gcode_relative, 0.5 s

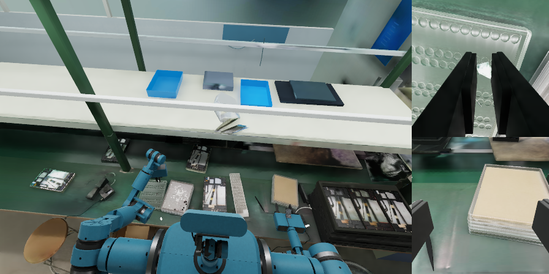R 387 -429 140, 94 -2 -34, -2 -100 2, 72. L 530 376 72, 0 1 -100, 20 -98 -1, 10. Camera -111 16 1252, 67 4 -74, 8 -100 2

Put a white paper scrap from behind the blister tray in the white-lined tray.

T2 G91 G1 X-65.7 Y-95.9 Z-1.2 A-0.1 B0.3 C-8.7 S0.0
